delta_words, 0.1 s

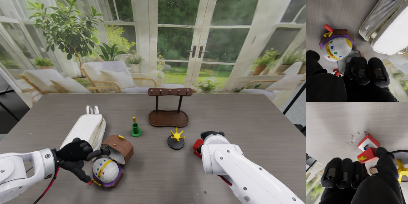R 236 558 296, -14 99 5, -59 -4 -80, 52, tips -33 -117 210, -17 -178 205, -10 -118 108, 4 -116 107, 15 -113 96. L -234 530 212, 26 95 -14, 48 0 88, 84, tips -57 110 198, -37 208 195, -8 128 111, 4 125 96, 20 119 86. Camera 616, 0 68 73, 100 0 0

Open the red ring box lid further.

R left 7 up 4 away 5 tipnear 5 ccw 1 tipright 6 close 8t500500500 L right 1 near 1 tipaway 0 open 2t501501500i501499500
